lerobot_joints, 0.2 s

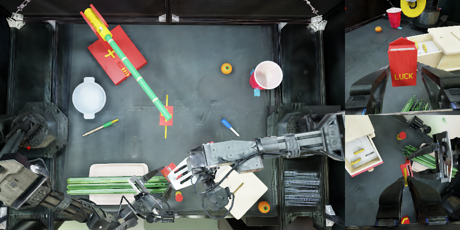R joints 8 5 -4 18 77 -112, -125 -51 246, -33 16 -93, -43 85 30, 3. L joints -43 26 12 81 73 -126, -149 2 146, 61 -73 -30, -77 -64 -1, 49. Camera -6 4 1005, 6 -2 -100, 0 -100 2
{"right_j1.pos": 8.1, "right_j2.pos": 4.7, "right_j3.pos": -4.0, "right_j4.pos": 18.4, "right_j5.pos": 76.9, "right_j6.pos": -112.1, "right_grip.pos": 6, "left_j1.pos": -42.8, "left_j2.pos": 25.8, "left_j3.pos": 12.1, "left_j4.pos": 80.7, "left_j5.pos": 73.1, "left_j6.pos": -126.5, "left_grip.pos": 79}

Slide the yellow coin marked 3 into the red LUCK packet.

{"right_j1.pos": 6.2, "right_j2.pos": 7.9, "right_j3.pos": -5.8, "right_j4.pos": 20.2, "right_j5.pos": 76.3, "right_j6.pos": -123.4, "right_grip.pos": 0, "left_j1.pos": -42.8, "left_j2.pos": 25.8, "left_j3.pos": 12.1, "left_j4.pos": 80.7, "left_j5.pos": 73.1, "left_j6.pos": -126.5, "left_grip.pos": 9}
